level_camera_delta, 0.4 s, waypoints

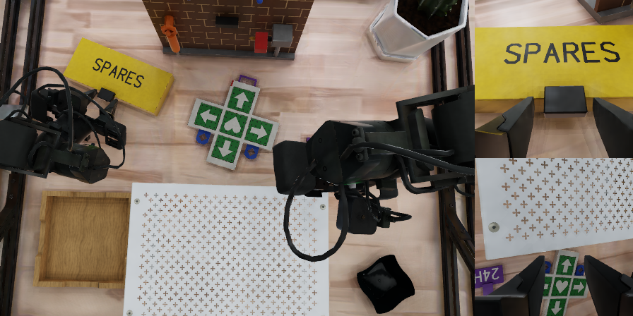R 99 525 35, -44 88 -18, -89 -45 3, 28. L -268 707 221, 32 59 74, 92 0 -40, 41. Camera 742, 0 99 14, 100 0 0

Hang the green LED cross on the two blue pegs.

R500500500500500500499 L500452487502509513534
